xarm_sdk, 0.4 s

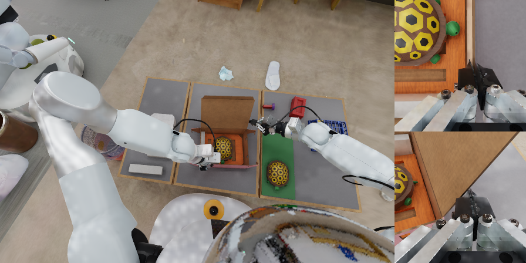R 528 -113 360, 33 79 -52, 94 -28 18, 0. L 304 28 306, 4 -42 -91, -100 -8 0, 3. Camera 129 67 1183, 36 6 -93, 14 -99 -1
right.set_servo_cartesian([528.1, -113.4, 359.7, 161.3, -56.7, 89.0])
right.set_gripper_position(0)
left.set_servo_cartesian([303.9, 28.0, 306.5, -180.0, -25.1, -85.2])
left.set_gripper_position(25)

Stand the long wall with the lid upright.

right.set_servo_cartesian([518.6, -113.3, 367.2, 161.1, -57.7, 90.4])
left.set_servo_cartesian([302.8, 27.2, 306.7, -180.0, -25.2, -85.4])
left.set_gripper_position(0)
